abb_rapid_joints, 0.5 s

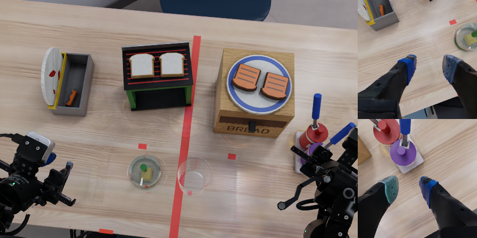R joints -6 12 18 108 11 -17 -74, 265 -285 149, 44 -22 -87, -49 -87 -2, 25. L joints 11 -99 55 121 -76 16 -16, 201 237 179, 65 -24 -73, -35 -94 0, 32. Camera 54 -10 899, 34 4 -94, 12 -99 0
T_ROB_R: MoveAbsJ [-6.3,12.0,17.7,108.3,10.7,-17.4,-74.0], vmax, fine, tool0;
T_ROB_R: g_MoveTo 24.6;
T_ROB_L: MoveAbsJ [10.5,-98.8,54.7,121.3,-75.7,15.6,-16.0], vmax, fine, tool0;
T_ROB_L: g_MoveTo 31.5;

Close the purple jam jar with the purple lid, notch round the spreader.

T_ROB_R: MoveAbsJ [-20.7,16.4,26.7,119.6,23.3,-4.6,-69.4], vmax, fine, tool0;
T_ROB_R: g_MoveTo 24.7;
T_ROB_L: g_MoveTo 31.9;
